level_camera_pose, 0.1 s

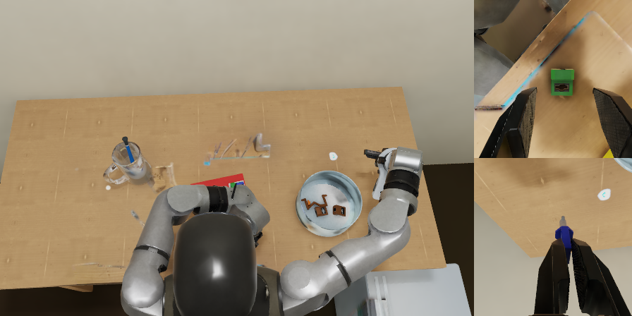R 364 895 370, 8 91 40, -98 -1 21, 6. L -3 988 168, -25 94 -24, -71 -1 71, 47. Camera 1046, 1 92 39, 100 -1 0
R591724343508591540402499521006 L499747292475594476429499571047

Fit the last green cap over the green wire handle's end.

R591724343508591540402499521000
